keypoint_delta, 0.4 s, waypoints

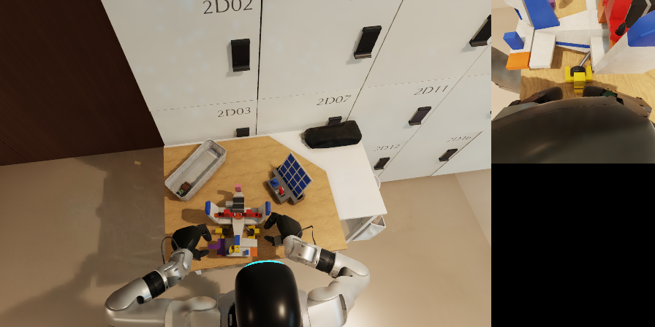R 66 1050 299, -76 65 2, 3 0 100, 22, tips -29 69 130, -28 97 125, -56 43 54. L -126 1015 247, 48 88 -1, 4 -1 100, 25, tips 7 67 130, 3 98 132, 43 42 58. Camera 1115, 0 88 47, 100 0 0

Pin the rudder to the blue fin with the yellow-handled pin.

R501500499499500496500500508t500501500i500499500 L494476493493506505456517483t501496501i501504501
